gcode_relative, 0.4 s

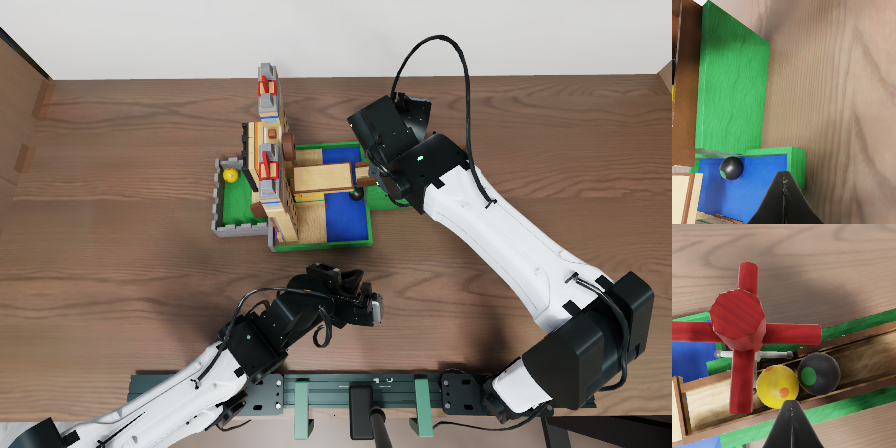R 411 -77 217, 63 -20 -75, -22 -97 8, 0. L 207 10 142, 56 -65 -51, -73 -12 -67, 0. Camera 60 37 806, 34 2 -94, 0 -100 -2

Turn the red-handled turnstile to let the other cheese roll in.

T1 G91 G1 X5.5 Y13.9 Z-9.0 A-0.1 B-0.1 C-0.1 S0.0
